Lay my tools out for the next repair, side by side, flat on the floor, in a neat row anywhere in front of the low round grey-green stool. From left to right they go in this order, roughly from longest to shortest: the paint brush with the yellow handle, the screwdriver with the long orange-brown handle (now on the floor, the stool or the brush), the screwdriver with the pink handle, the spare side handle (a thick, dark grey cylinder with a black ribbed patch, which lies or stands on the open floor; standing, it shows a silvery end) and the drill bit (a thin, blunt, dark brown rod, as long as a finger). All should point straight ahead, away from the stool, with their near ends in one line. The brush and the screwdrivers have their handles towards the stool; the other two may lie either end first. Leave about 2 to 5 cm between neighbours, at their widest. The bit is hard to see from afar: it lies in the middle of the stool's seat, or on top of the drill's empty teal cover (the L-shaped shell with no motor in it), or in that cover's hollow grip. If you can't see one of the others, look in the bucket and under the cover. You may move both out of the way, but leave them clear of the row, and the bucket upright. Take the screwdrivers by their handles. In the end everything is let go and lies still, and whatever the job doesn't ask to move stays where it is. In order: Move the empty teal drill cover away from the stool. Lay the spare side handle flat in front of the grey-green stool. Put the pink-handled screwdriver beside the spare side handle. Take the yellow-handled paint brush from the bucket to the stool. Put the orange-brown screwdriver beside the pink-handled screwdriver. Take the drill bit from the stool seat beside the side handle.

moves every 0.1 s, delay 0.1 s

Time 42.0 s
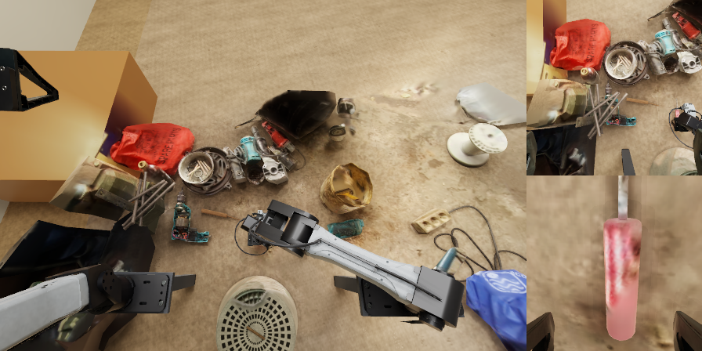C569 R498758274485599500599515500077 L417564311499588547600501499098

R505514495498500496500
R506510495498500496500
R509507494498500495500
R510506493498500495500
R510505493498500495500
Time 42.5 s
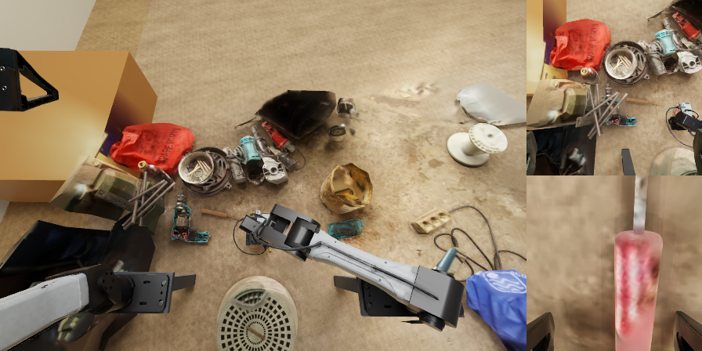C569 R496761275484599500599516499077 L417564311499588547600501499098

R511504493498499495500
R510504493498499496500
R510504493499499496500
R508504494499499496500
R506503495499499497500
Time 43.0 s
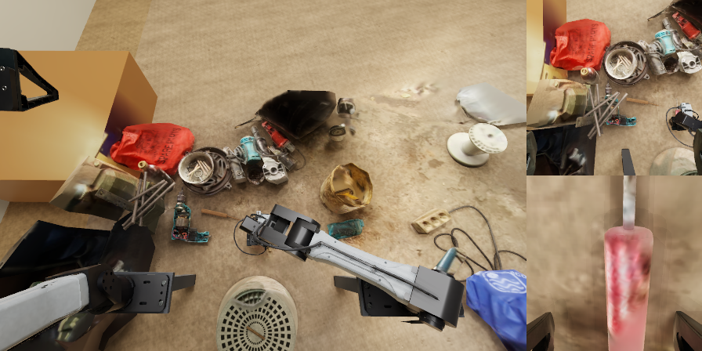C569 R497762274486599499599514499077 L417564311499588547600501499098

R503501498
R503501498
R502501499
R502501499
R502501499
R502501499
hold
R502501499
R502501499
R502501499
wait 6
R501500499500500500460
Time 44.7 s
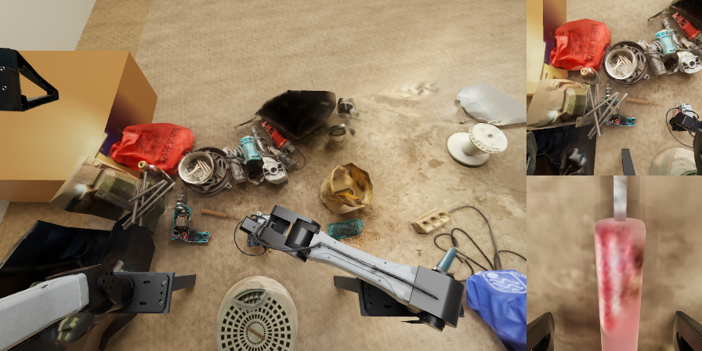C569 R498762273487599498599513499077 L417564311499588547600501499098

R501500499500500500460
R500499500500500500460
R496498502501500501471
R496498502501500501482
R496498502501500501488
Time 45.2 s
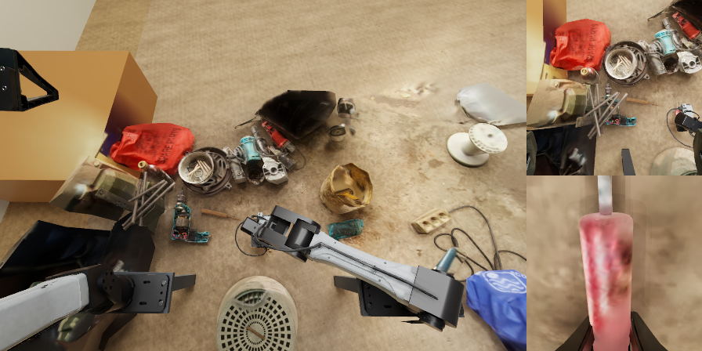C569 R499763273489599497599511499022 L417564311499588547600501499098

R492495504501500502488
R488492506501500503488
R476483513503500505490
R463474520504500507490
R462469520504500507490
R461465521504500508490
R465458519504500507490
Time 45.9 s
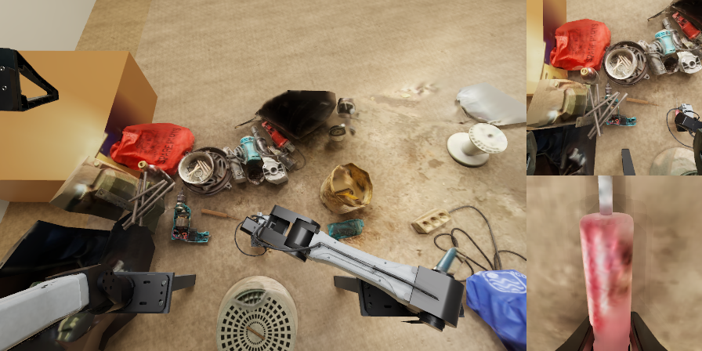C569 R498761273488599498599512499022 L417564311499588547600501499098

R469455517504500507490
R487458511503501504490
R500462507503501501490
R522470502504501494490
R538477499504501489490
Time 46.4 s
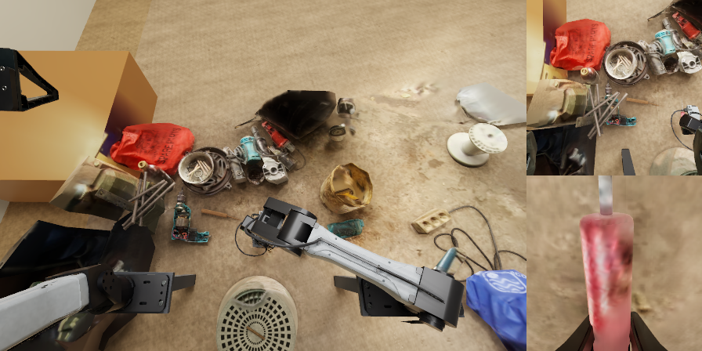C569 R504751270494600495600506499022 L417564311499588547600501499098

R542490501505501488490
R539501503506501488490
R523515508507501492490
R520527506505500493490
R517531505504501494490
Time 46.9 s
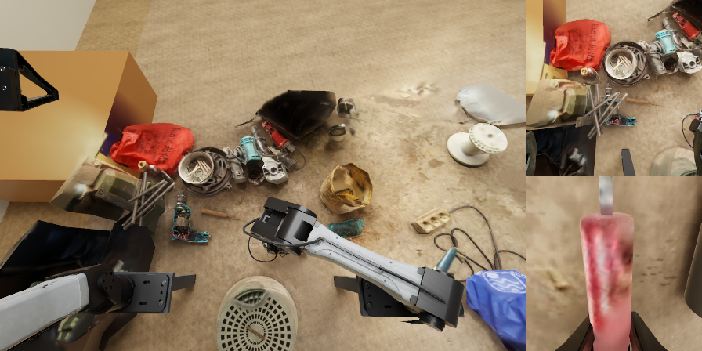C569 R520751265509599495600491499022 L417564311499588547600501499098

R513526505503501495490
R506515507503501496490
R500508510503501498490
R500503510503501498490
R502500509503501497490
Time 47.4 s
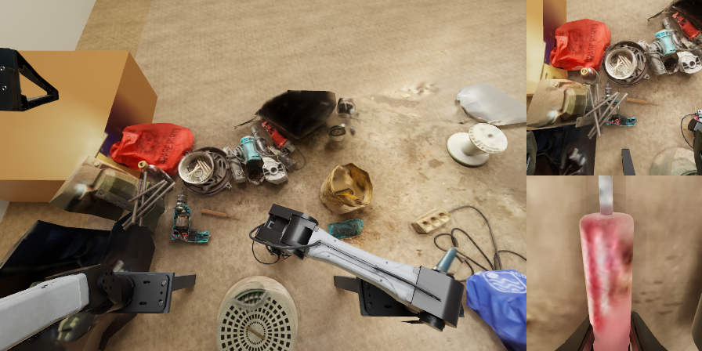C569 R523761264511599496599489499022 L417564311499588547600501499098

R504500507503501497490
R504500507502501497490
R504500508502501497490
R504500507502501497490
R504499506502501497490
R504499505
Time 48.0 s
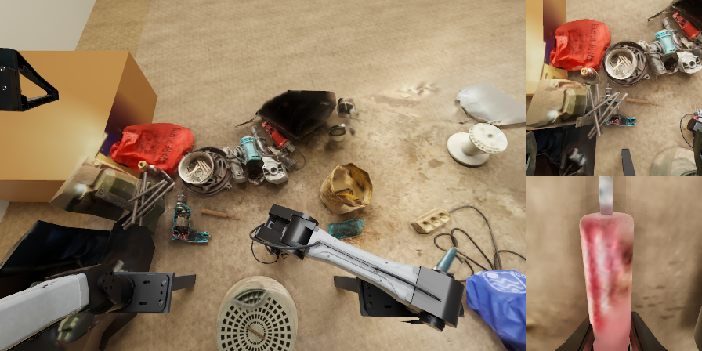C569 R523761265512599496599488499022 L417564311499588547600501499098

R503499503
R500500503
R499500501
hold
hold
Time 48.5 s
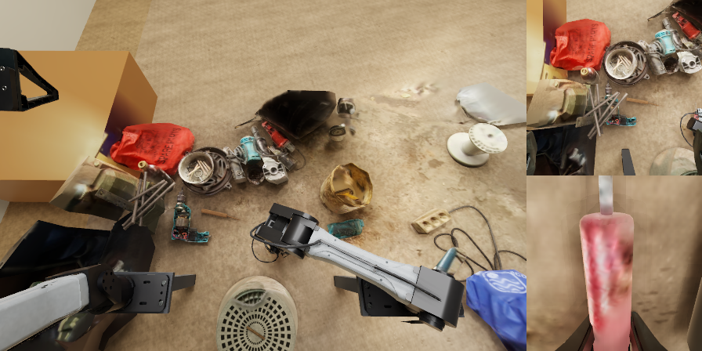C569 R524761266514599498599486499022 L417564311499588547600501499098

hold
R496498502501500501536
R492496504501500502536
R488494506501500503524
R484491508502500504500
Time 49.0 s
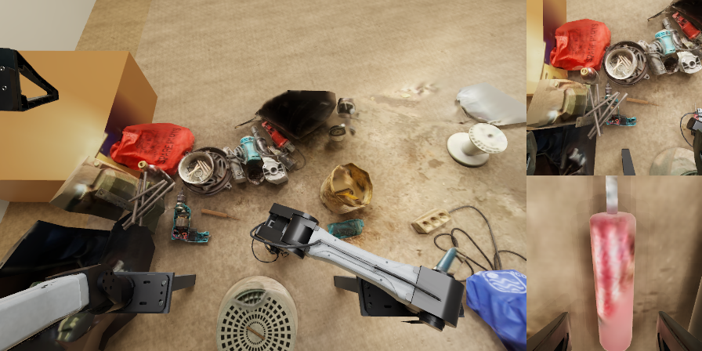C569 R524761266514599498599486499056 L417564311499588547600501499098

R483487508502500504500
R483483508502500504500
R480473510502500505500
R477465512503500506500
R475455515503500507500
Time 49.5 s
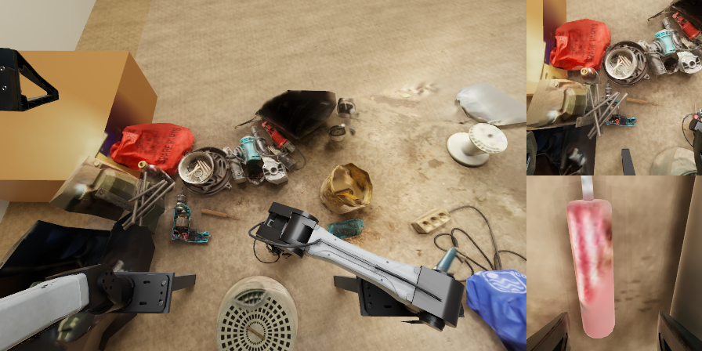C569 R527756265517598496598483499057 L417564311499588547600501499098

R476449517503499508500
R488444524501498508489
R499443529499497507489
R515445537496495507494
R525447540493493507500
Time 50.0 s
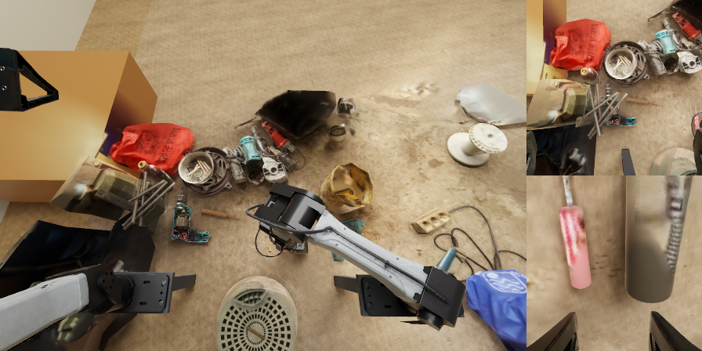C569 R533736270518598493598481497047 L417564311499588547600501499098

R533450541491490507500
R537452540489488507500
R541455538487486507500
R546457536486485506500
R552462534485484506500
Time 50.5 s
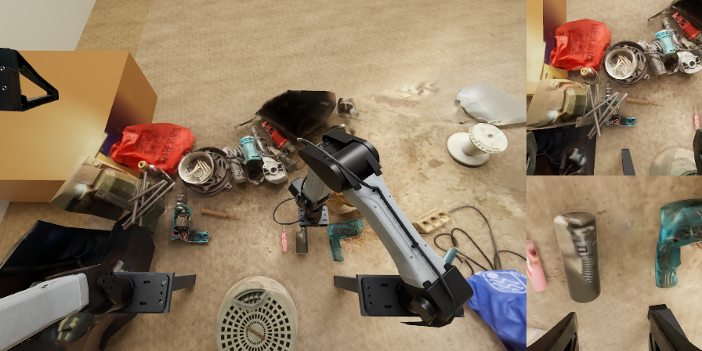C569 R551721286516597483599484501047 L417564311499588547600501499098

R556467531483484506500
R559476534484483507500
R562481536485483506500
R564489530484483505500
R566497520482484505500
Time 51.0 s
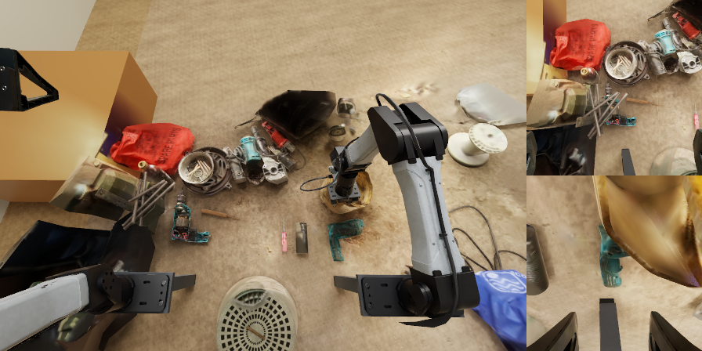C569 R578712304513595470599490511047 L417564311499588547600501499098

R555504502480485504500
R544504491480486504500
R522499484484489504500
R506496486489491504500
R497495487492494503500
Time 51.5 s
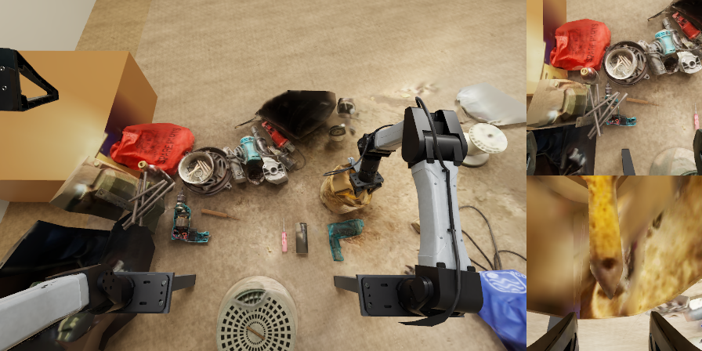C569 R599714311514590459598495521047 L417564311499588547600501499098

R496497492495496502500
R496498495497497502500
R496499496497497502500
R496499497498498502500
R496500498
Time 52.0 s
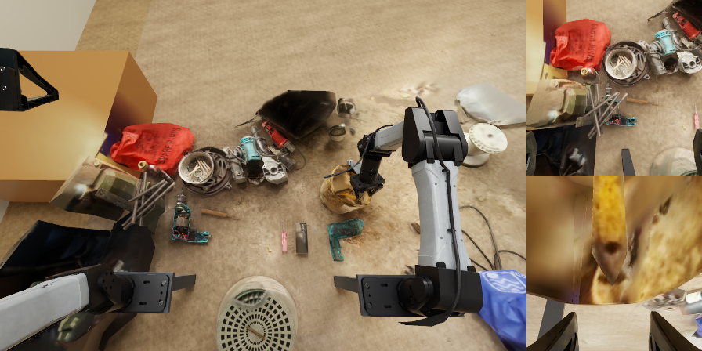C569 R599713309514588455597497525047 L417564311499588547600501499098

R496500499
R497501500
R497501500
hold
hold
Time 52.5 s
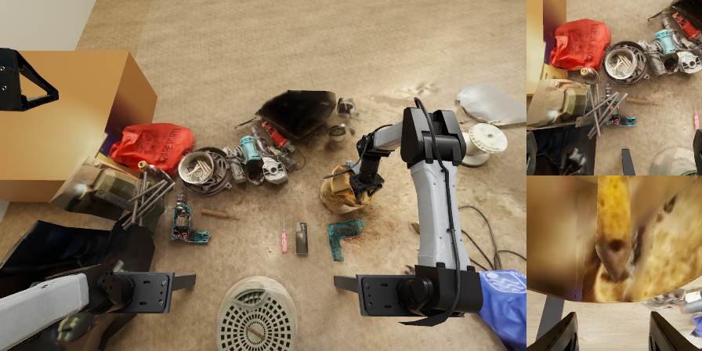C569 R599713308514588454596498526047 L417564311499588547600501499098

hold
R499503499
R499506498
R499506498
R499508500
R500508503
R500507505
R500508504
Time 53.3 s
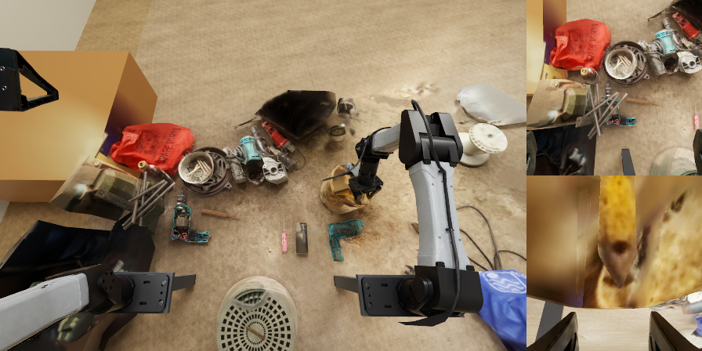C569 R598715307514587453596499526047 L417564311499588547600501499098

R500509504
R500509504
R500509504
R500509504
R500509504
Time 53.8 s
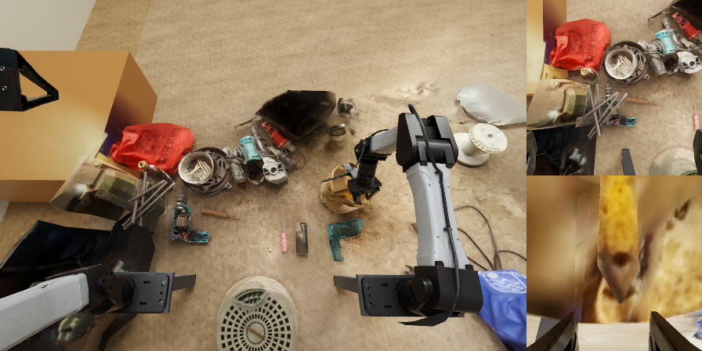C569 R598718307514587453596499526047 L417564311499588547600501499098

R500509504
R500510504
R500509505
R500509504
R500509504
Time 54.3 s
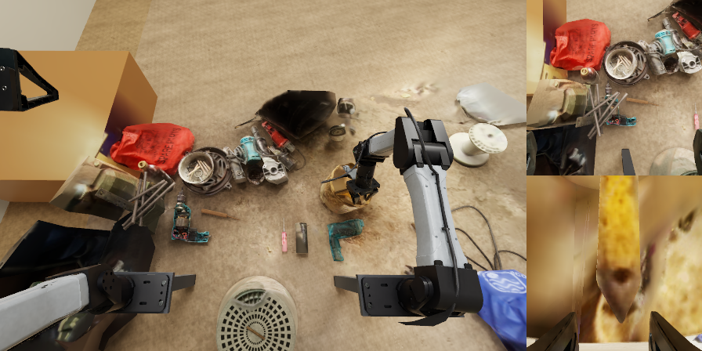C569 R598721307514587453596499526047 L417564311499588547600501499098

R500509504
R500509504
R500509504
R500508505
R500508505
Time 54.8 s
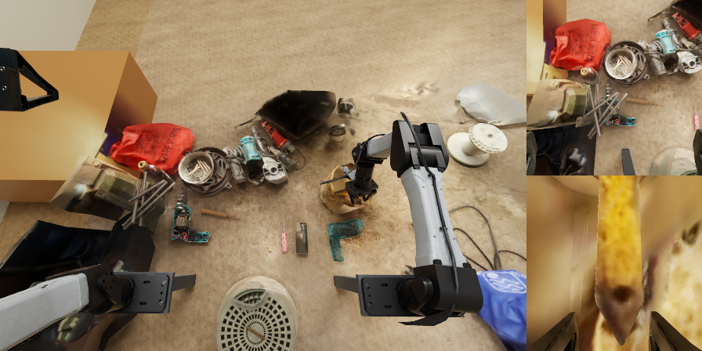C569 R598724307514587453596499526047 L417564311499588547600501499098

R500508504
R500507503
R500507501
R500507501
R500505501
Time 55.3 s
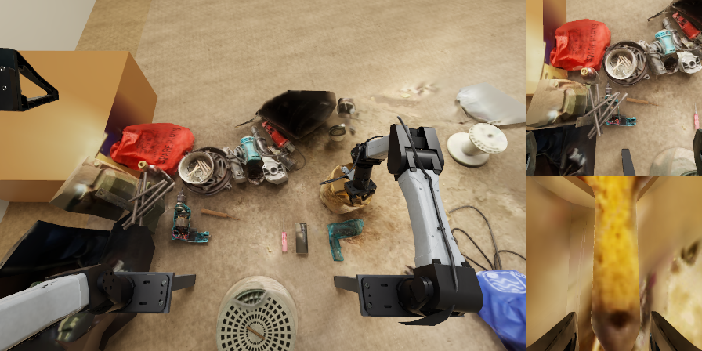C569 R599728308514588454596498526047 L417564311499588547600501499098

R500505500
R500504500
R500503501
hold
hold
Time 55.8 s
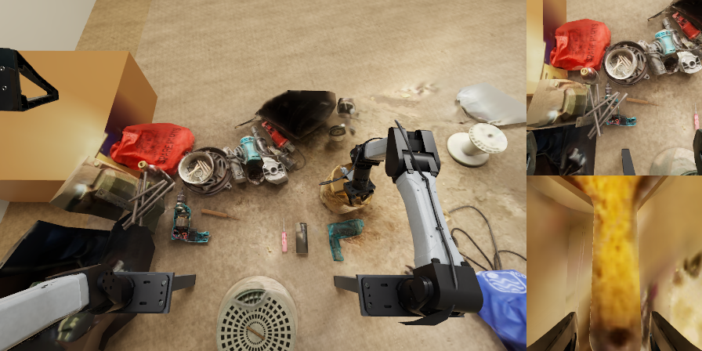C569 R599730308514588454596498526047 L417564311499588547600501499098

hold
hold
R500500500500500500471 L504513500498507504484
R500500500500500500471 L509527500495514508484
R500498504501500500485 L516549501492525513492
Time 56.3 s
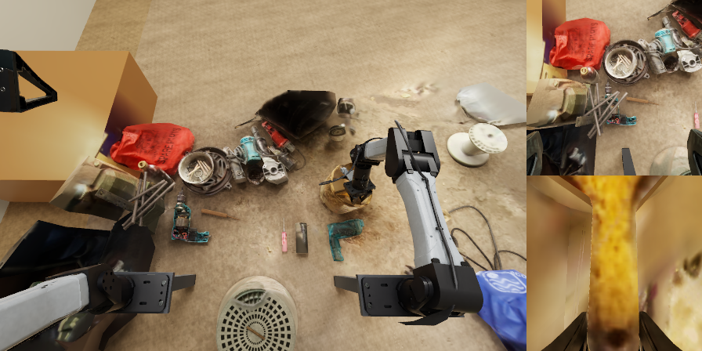C569 R599730308514588454596498526030 L418566311500589545600502497087

R500496507502500500489 L519559503492533518500
R501491514503500499489 L518565504494537519500
R502487521505500499489 L516567507496539519500
R502482521505500499490 L514568509497538517500
R502478521505500499490 L514568511498537515500
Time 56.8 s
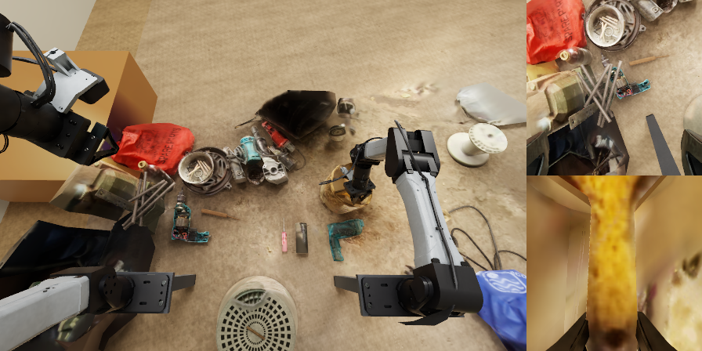C569 R599730309514588454596498527029 L428595308501596527589512455083

R501469520506501499490 L513571513499535513500
R501461520506501500490 L513576513498533511500
R500454519508501500490 L512578512498531509500
R499452520510502500490 L512577513499529508500
R498450513513503501490 L512577513500528507500
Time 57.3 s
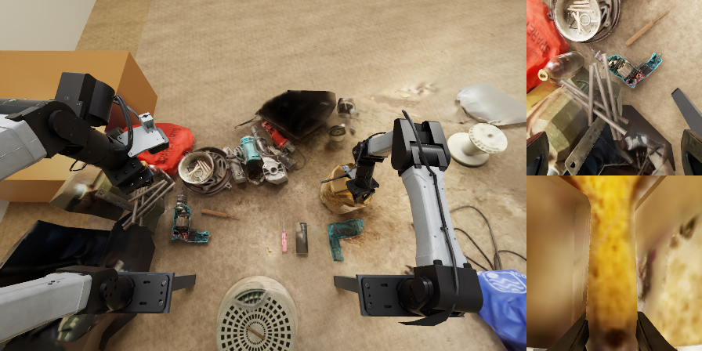C569 R598720307514587452596499526029 L434627306499599516561514422083

R497450509516504502490 L513577513500527506500
R495449502521506503490 L513577513500526505500
R495450500526507504490 L512578512500525504500
R491454499532508504490 L512578511501525503500
R488459499536509505490 L511579509501525503500
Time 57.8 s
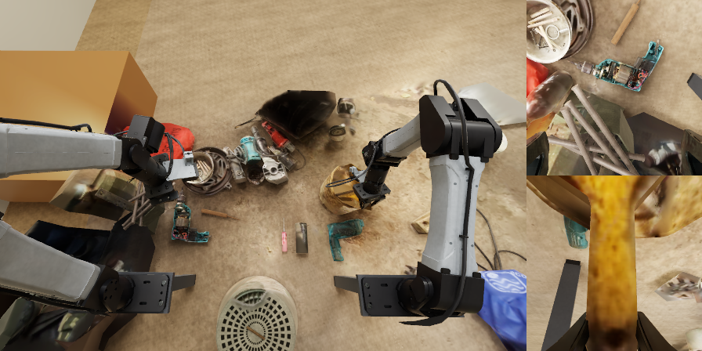C569 R594699294509592462598500522029 L439664305497600507531508405083

R485469503536508505490 L512579508500524502500
R484476510535507505490 L512578508500524502500
R489486524528505504490 L513577514501523501500
R497491536524504502490 L514576516502523500500
R501493543521503501490 L513576512500522500500
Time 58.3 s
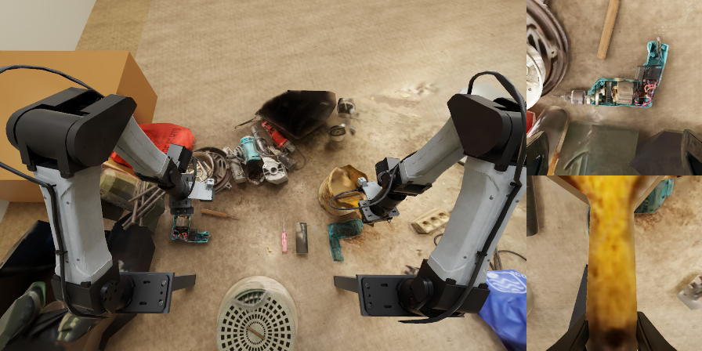C569 R589692283502598481599501517029 L443694304497600502507502400083

R501492536517503500490 L512577505498522500500
R501491529514503500490 L510573500497519500500
R502491526512503500490 L508569496497516500500
R502492522510502500490 L505562492497511499500
R501496516507502500490 L503557491497508499500
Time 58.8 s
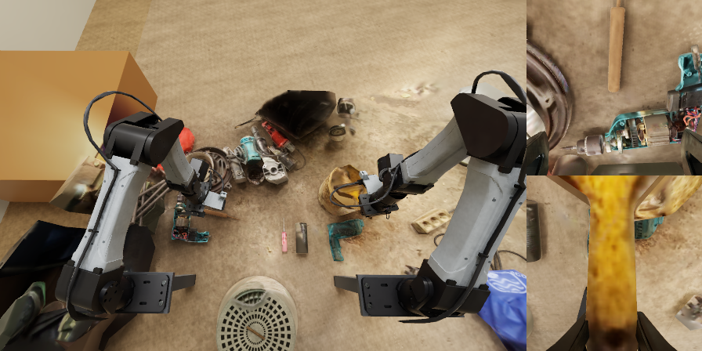C569 R589691290501600492599500515029 L446725308497600503486502401083

R501498508504501500490 L501554489496505499500
R501500502 L501552488496504500500
L500544486496503500500
L500537483495502500500
L499523482495502500500
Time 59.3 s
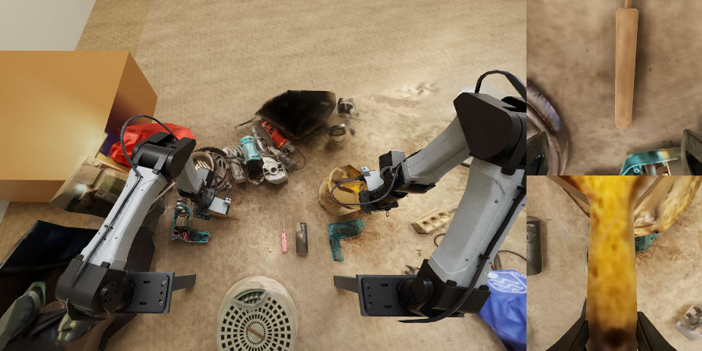C569 R589691293501600497599499514029 L447745309497600504482504402083

L499513483495502500500
L499506482494502500500
L499506483494502500500
L499506482494502500500
L499505482494502500500
L499504483494502500500
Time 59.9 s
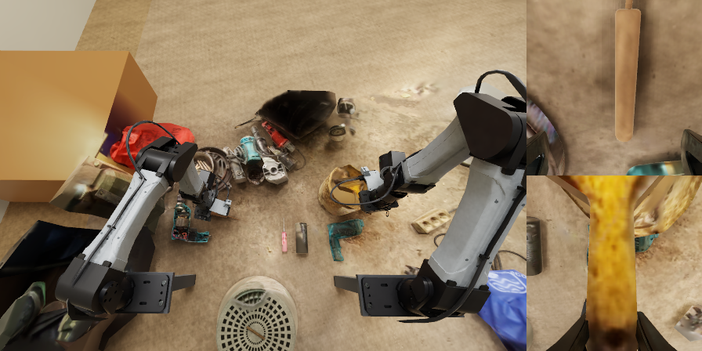C569 R589691293501600497599499514029 L447748309498600504482504402083

L500502486495501500500
L500501491497501500500
L500500495
L499500497
L499500498
